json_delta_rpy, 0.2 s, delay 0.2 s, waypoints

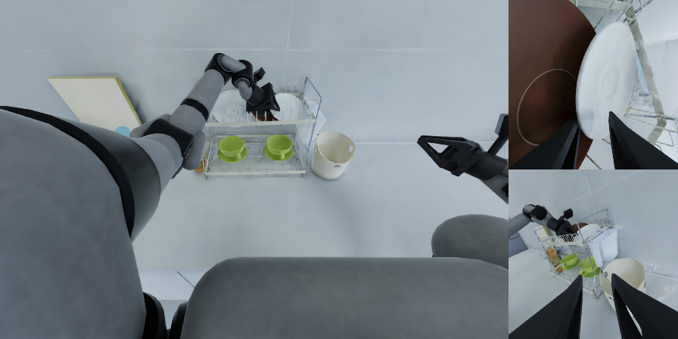R 433 -368 286, 71 70 6, 69 -67 -28, 30. L 661 -6 250, 35 -66 -66, -31 -75 59, 30. Base. Camera 63 61 563, 70 1 -72, 0 -100 0

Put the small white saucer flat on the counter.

{"right": {"position": {"x": 0.0, "y": -0.1, "z": 0.1}, "grip": 0.34}, "left": {"position": {"x": 1.7, "y": 0.0, "z": 0.7}, "rotation": {"roll": 0.1, "pitch": -0.2, "yaw": 0.2}}}
